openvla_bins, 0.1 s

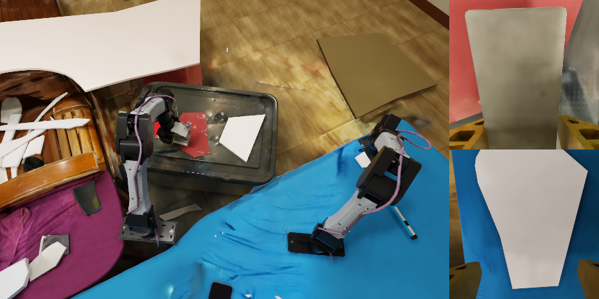R 612 15 1038, 40 24 88, 33 86 -39, 75. L -234 -57 1135, 8 51 86, -29 83 -47, 46. Camera 1029, 1 -46 -89

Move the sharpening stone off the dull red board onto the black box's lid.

128 128 128 128 128 128 202 116 134 127 128 122 116 2
